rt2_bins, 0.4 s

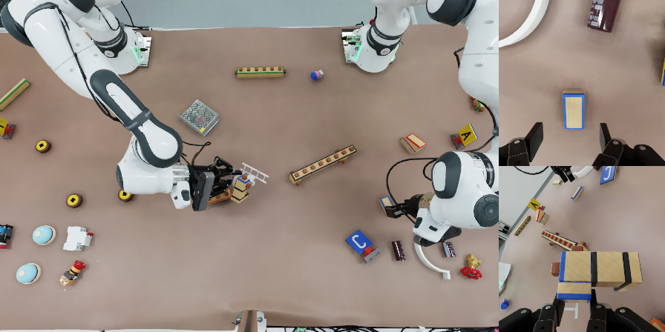R 560 -26 128, -19 81 -55, 70 -28 -66, 31. L 638 502 71, -25 -8 -97, 32 -95 0, 66. Camera 861 37 1038, -35 -2 -94, -1 100 -2

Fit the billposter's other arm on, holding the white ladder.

0 128 128 128 128 128 128 254 125 127 114 128 128 128 65
